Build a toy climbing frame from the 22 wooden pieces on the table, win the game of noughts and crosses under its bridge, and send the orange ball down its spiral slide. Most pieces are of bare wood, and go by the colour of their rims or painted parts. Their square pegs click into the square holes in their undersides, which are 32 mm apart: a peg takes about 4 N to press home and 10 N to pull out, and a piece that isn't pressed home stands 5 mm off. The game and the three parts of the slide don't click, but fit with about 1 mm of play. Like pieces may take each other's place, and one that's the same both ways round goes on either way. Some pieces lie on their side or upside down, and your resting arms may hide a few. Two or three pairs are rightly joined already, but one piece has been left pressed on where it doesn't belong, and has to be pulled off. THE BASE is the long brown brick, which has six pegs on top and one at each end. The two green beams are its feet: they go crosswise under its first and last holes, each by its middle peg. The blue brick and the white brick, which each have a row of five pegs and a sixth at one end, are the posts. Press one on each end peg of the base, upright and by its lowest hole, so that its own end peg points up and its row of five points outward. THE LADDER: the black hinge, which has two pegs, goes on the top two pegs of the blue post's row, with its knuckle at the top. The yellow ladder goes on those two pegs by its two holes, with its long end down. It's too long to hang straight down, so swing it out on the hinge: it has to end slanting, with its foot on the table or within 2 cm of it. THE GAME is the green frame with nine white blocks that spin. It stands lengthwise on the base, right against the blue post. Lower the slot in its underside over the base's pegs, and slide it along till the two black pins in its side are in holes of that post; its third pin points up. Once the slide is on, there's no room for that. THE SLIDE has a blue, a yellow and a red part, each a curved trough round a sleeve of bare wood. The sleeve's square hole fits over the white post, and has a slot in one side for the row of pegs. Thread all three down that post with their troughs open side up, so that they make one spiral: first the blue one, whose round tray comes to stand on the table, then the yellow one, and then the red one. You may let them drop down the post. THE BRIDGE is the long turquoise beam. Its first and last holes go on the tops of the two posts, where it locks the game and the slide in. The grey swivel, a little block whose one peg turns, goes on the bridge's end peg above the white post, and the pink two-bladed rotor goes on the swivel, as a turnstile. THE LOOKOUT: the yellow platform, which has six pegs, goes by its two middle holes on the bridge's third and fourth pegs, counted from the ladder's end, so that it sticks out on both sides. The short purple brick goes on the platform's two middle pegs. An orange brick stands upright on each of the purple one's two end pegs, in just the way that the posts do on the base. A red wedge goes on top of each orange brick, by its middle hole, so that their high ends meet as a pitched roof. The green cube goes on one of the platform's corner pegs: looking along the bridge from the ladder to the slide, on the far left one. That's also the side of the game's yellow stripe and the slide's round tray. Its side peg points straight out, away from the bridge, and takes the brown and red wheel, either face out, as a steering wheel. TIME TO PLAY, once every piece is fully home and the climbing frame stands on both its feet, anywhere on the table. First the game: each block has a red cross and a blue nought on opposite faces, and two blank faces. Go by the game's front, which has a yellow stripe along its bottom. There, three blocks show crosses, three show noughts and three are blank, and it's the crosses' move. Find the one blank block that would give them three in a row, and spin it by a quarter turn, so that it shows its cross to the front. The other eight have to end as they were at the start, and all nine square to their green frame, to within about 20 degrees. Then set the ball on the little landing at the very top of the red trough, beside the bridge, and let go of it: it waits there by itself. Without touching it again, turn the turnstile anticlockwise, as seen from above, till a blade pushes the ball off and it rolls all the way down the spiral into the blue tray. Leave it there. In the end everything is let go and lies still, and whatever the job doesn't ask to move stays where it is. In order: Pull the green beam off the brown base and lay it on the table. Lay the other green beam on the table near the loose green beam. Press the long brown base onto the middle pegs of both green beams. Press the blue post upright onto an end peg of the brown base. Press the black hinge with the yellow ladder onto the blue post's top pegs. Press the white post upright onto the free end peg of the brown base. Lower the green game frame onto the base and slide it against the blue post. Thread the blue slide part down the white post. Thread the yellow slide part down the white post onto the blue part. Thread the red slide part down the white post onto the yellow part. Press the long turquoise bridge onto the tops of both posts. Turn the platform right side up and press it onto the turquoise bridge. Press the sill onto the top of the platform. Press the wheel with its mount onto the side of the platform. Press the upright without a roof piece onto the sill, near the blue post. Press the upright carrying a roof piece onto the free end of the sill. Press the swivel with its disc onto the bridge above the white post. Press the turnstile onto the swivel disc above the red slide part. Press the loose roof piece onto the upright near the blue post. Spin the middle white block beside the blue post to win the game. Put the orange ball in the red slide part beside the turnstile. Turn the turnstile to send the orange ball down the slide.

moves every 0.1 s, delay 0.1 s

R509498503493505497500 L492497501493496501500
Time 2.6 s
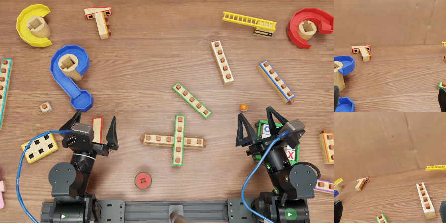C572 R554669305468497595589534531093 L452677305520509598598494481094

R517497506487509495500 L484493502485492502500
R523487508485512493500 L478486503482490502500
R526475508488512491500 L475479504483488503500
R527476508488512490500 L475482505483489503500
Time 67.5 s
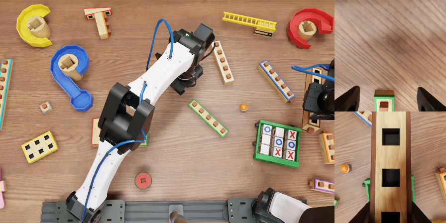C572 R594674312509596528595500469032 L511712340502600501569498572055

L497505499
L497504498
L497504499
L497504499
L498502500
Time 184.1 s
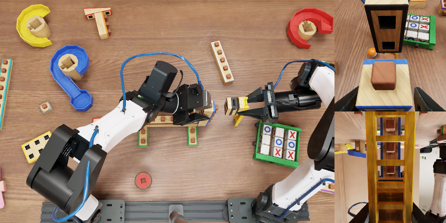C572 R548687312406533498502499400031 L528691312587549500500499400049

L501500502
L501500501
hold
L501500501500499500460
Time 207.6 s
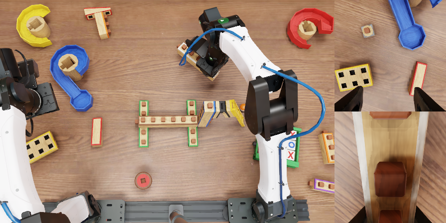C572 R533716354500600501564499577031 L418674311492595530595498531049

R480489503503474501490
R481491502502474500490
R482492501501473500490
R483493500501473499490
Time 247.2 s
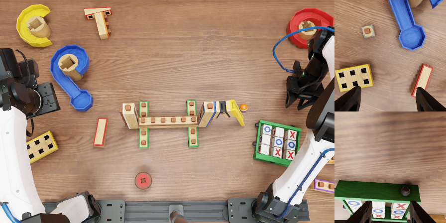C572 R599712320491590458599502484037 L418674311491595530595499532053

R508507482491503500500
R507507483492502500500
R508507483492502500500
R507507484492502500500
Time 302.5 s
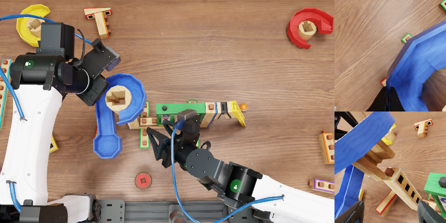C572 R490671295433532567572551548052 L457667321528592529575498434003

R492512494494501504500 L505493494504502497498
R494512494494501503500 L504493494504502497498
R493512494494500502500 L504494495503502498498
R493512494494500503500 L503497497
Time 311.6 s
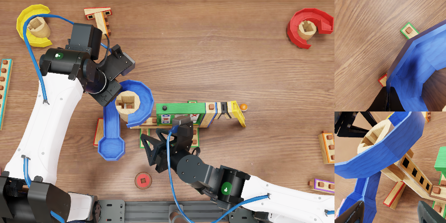C572 R486677292432534565569560541052 L461678321518597519573500431003

hold
L499506500
L499512500501500500498
L499520500
L499527498
L498534497
L498543497495498500498
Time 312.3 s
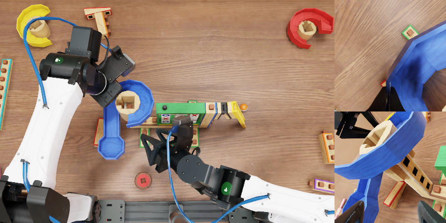C572 R486677292432534565569560541052 L461678322519595524572503430003

L498543496493498501497
L498541494492498502497
L497532494494498501498
L498526494495498501498
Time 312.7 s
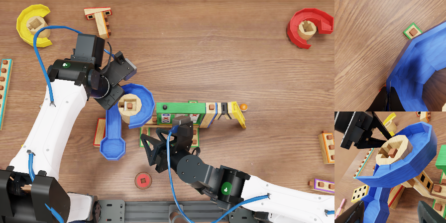C572 R486677292432534565569560541052 L461687323518596522572502430003

L498525494495498501498
L498525493495498501498
L498525493495498501498
L497526493495498501498
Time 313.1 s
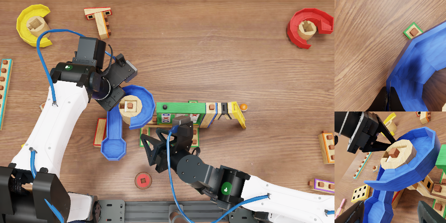C572 R486677292432534565569560541052 L462690323519596523571502430003

L497526493495498501498
L497523493495498501498
L497520492495498501498
L497518492495498501498
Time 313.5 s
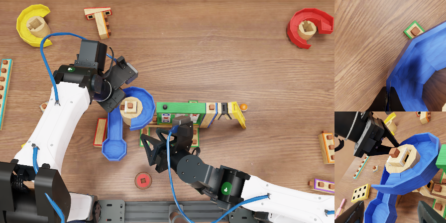C572 R486677292432534565569560541052 L462693323519596522571502430003

L497517492495498501498
L497516492495498501498
L497516493495497501498
L497516493495497501498
L497514493496498501498
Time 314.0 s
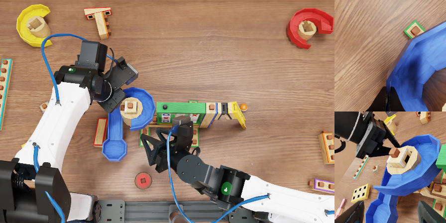C572 R486677292432534565569560541052 L462694323519596522571502430003

L497509494497498501498
L498507494497498501498
L498506495497498501498
L498505495497498501498
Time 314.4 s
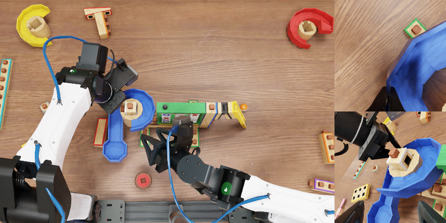C572 R486677292432534565569560541052 L461696323519596521572502430003

L498505495497499501523
L498505495497499501523
L498503497498499501515
L499496501
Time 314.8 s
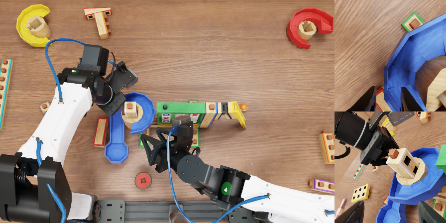C572 R486677292432534565569560541052 L461698321518597518572499431024

L500495502
L500495502
R510482514505505499500 L497476504505501499500
R519465528509510498500 L494458506508501499500
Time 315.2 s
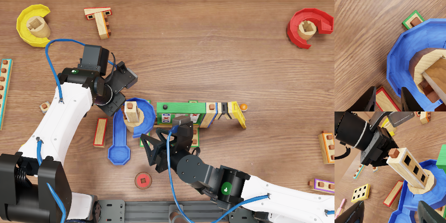C572 R486677292432534565569560541052 L461699321517597517573499432025

R526457536512513497500 L495453510510501498500
R530456538513514496500 L494456513511500498500
R532466536511514492500 L494467508507500499500
R525476527508511493500 L496477505505501499500
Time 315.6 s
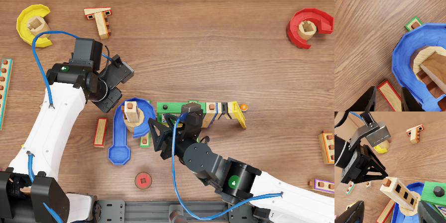C572 R492668300439531573574555539052 L459689321517596521574502433025

R525485528506510491500 L493484516506498499500
R529494531503510487500 L490489526507494500500
R531497533502510485500 L488493530506492500500
R531497532501509486500 L484497536506488500500
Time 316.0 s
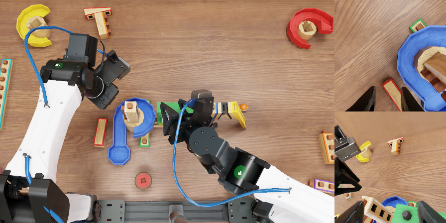C572 R501665310452535581584544531052 L457685324517596524576503435025

R533500530499508486500 L480498540506486500500
R535501530497508485500 L478496543508484500500
R524498521498505489500 L483496533506488500500
R524498519498504491500 L482496532506487499500
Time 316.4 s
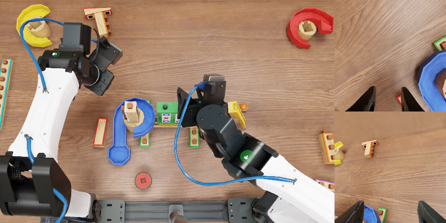C572 R512667319467544584593531520052 L452687334513595530584506445025

R530500520496504490500 L478496536508486499500
R538502523495506488500 L474497542509484499500
R526499516497503491500 L480498530506488500500
R526499513496503492500 L479498530506487500540
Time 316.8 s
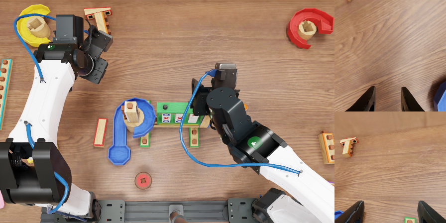C572 R522668326478551583597522512052 L446688344509593537590508457025

R532501513494504491500 L475497534507486500540
R539501516493506491500 L469497540509484499540
R541500514493505491500 L466500539508483499524
R542500511492505491500 L465501538508482499511
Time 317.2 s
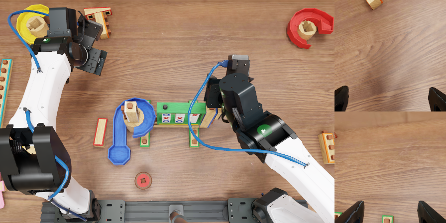C572 R533670330488560579599514505052 L440689353504590543595510470081

R541501509492504492500 L466500537509483499500
R541501506491504493500 L464501535509483499500
R542501503490504494500 L462501534509482499500
R542500502490504495500 L462501533509482499500
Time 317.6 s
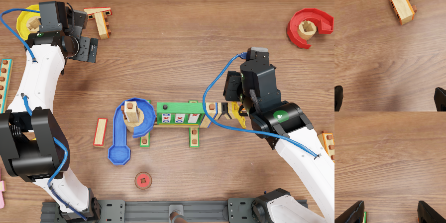C572 R548672332499569572600505496052 L430691364498586550599510487087

R541499499490504496500 L461502532509482499500
R541500496490504496500 L460502531509483499500
R540500494490504497500 L459502529509483499500
R540499491489504498500 L457503527509483498500
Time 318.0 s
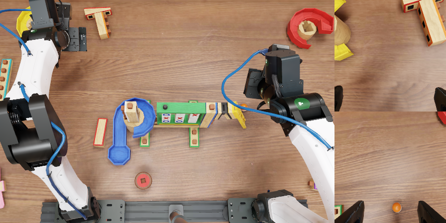C572 R562673330508578562599500487052 L419693373489582556599509505087

R540499488489504499500 L456503526510483498500
R539498488490504500500 L457503525510483498500
R537499484489504502500 L457505523509483499500
R535500480489504503500 L456505522509483499500
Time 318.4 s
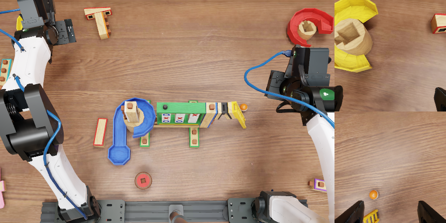C572 R575673326513585551598497480052 L408696379482578560598506520087

R533501480489504503500 L456505520509484499500
R530499479490503504500 L459506516509485498500
R526499479491503505500 L464506513508487499500
R522498481493502505500 L470506510506489499500
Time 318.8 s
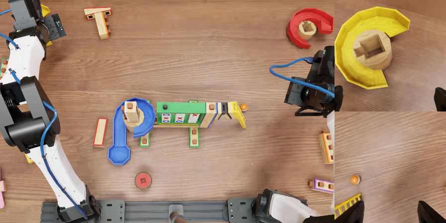C572 R588674317513593535596497472052 L396700385474573563593502537087

R517497485495502504500 L475504509505491499500
R512498489496501503500 L479502509505492500500
R507498494497500502500 L483502510504494500500
R504498497 L486504510503496501500
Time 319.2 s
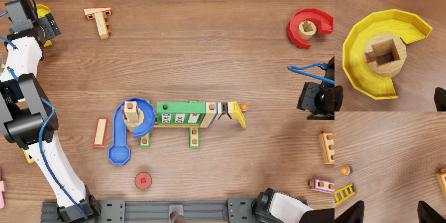C572 R593674312511595529595499468052 L390702387470572563590499544087

R502498499 L488505510503497501500
R502498498 L488505509502498501500
R502499498 L488504509
R502499498 L488503509
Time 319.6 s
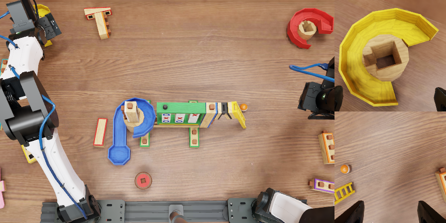C572 R593674312510596528595499469052 L390705388469572562589498546087

R502499499 L489504508
L490503507
L490500506
L490497506502499501500
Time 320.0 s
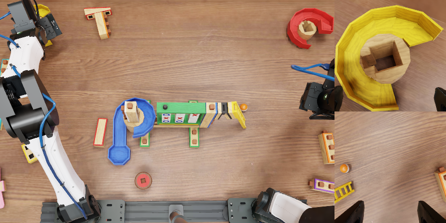C572 R594674312510596528595499469052 L389707389470572562589498546087

L490495506503499501500
L490496505502499501500
L491499504
L493499503
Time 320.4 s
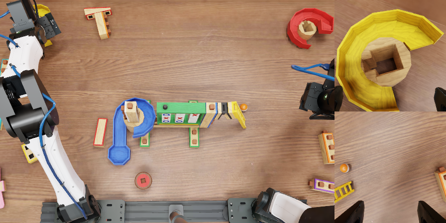C572 R594674312510596528595499469052 L388707390469571563589498546087

L496500502
L499499502
L500499501
L500499501
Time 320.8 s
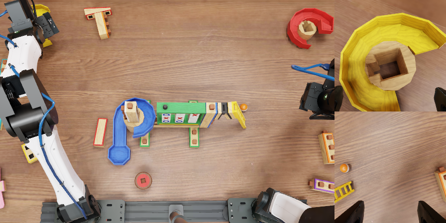C572 R594674312510596528595499469052 L387707390468571563588498547087

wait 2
L497508508500497500500
L495514514500495500500
L495516511499495500500
L497518508498496500500
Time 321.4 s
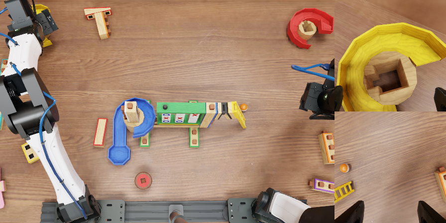C572 R594674312510596528595499469052 L385708394466570563587498549087

L497513507
L498510508
L501508504
L501508503
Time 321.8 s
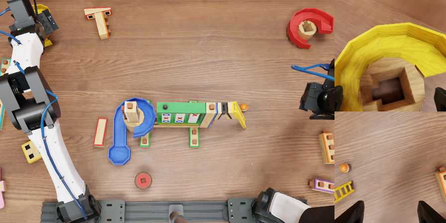C572 R594674312509596528595499469052 L383712397465570563586498550087

L500508503
L500509504
L500510503
L500511503
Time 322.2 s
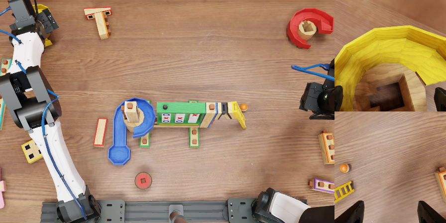C572 R594674312509596528595499469052 L382714399465569563586498550087

L500509502
L500506500
L501504499
L501503498
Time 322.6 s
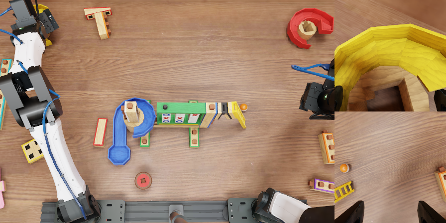C572 R594674312509596528595499469052 L382716400465570562586498550087

L501503498
L501504497
L501504498
L501503499
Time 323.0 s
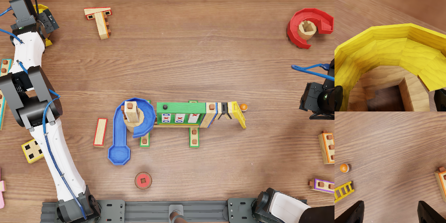C572 R594674312509596528595499469052 L382716400465570562586498551087

L501502499
hold
hold
hold
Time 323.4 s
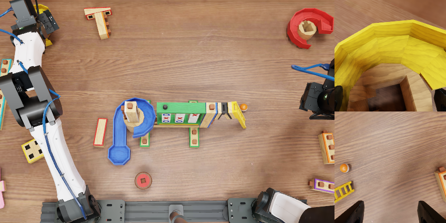C572 R594674312509596528595499469052 L382717399465571561586499551087

L501500500500500500460
L501500500500500500460
L501500500500500500460
L501500500500500500460
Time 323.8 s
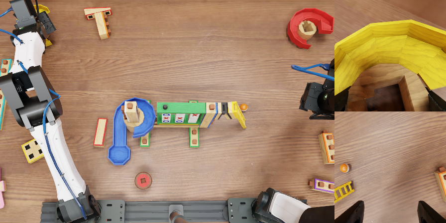C572 R594674312509596528595499469052 L382717399465571561586499551063

L500500500500500500460
L500500500500500500460
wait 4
L501478501502500500490
L501455502504500501490
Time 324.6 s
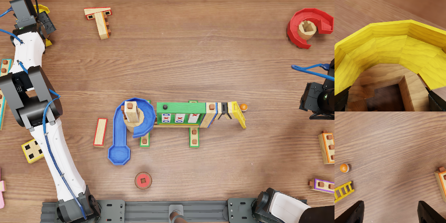C572 R594674312509596528595499469052 L382717399465571561586499551063

L514450501503503501490
L527445501504505501490
L535441503506506501490
L546432500507508501490
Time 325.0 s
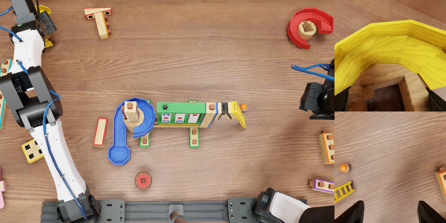C572 R594674312509596528595499469052 L385714398467574559587499550063

L550428497507509500490
L551426491508509500490
L551425489509509500490
L552429484509509500490
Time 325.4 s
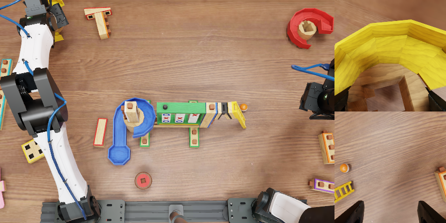C572 R594674312509596528595499469052 L401700396472573562591499542063

L552432481508509499490
L552437476507510499490
L551440473507510498490
L545446472507509498490
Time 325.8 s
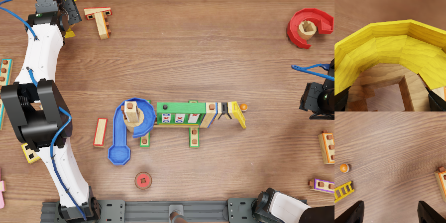C572 R594674312509596528595499469052 L417685390478571567594498534063

L541451473507508498490
L536457474506508498490
L534461472505508498490
L534462470506508498490
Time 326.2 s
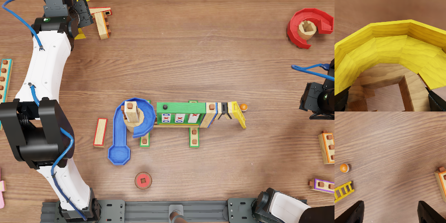C572 R594674312509596528595499469052 L429675383484569571596496526063

L534462469506508498490
L534463467506508498490
L534465466506508498490
L532468465506508498490
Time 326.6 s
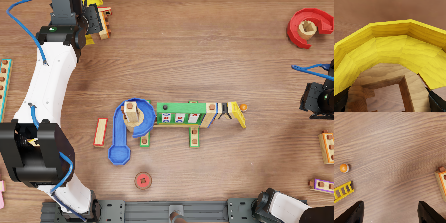C572 R594674312509596528595499469052 L439668374489568573598495519063

L531470463505509498490
L529473461505509498490
L528474461505509497490
L528477460505509497490
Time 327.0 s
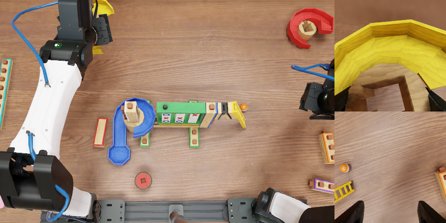C572 R594674312509596528595499469052 L448663363495566575599494512063

L527479459505509497490
L526482458505509497490
L525484457505510497490
L523487456504510497490
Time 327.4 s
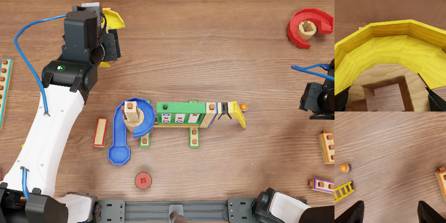C572 R594674312509596528595499469052 L456659351502564577600493503063

L522489456504510497490
L521492456504510497490
L520495455504510497490
L519497455503510497490
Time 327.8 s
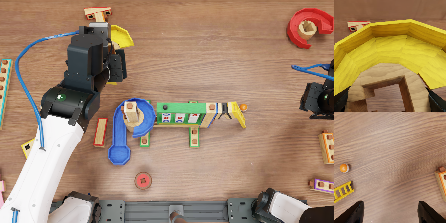C572 R594674312509596528595499469052 L462658338510562578599492494063

L518500455503510497490
L516502455504511497490
L515504457503510497490
L510502470503508497490
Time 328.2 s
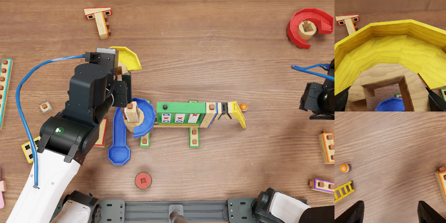C572 R594674312509596528595499469052 L467659326517561578599491486063

L509503475503507497490
L507506477502507498490
L509505476502507498490
L508503478502507498490
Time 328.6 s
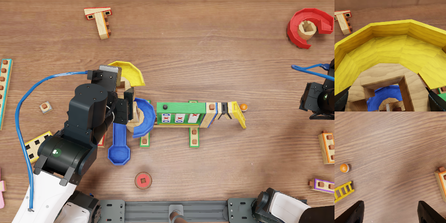C572 R594674312509596528595499469052 L469661316523559577597490479063

L506503483502506498490
L504505489502504498490
L504507493501503499490
L504507496501503499490
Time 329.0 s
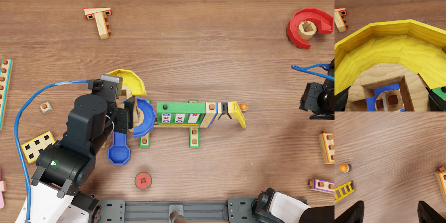C572 R594674312509596528595499469052 L470663312525559577597489476063

L504505497503503499490
L503506498503503499490
L503507497502503499490
L503502497503503499490
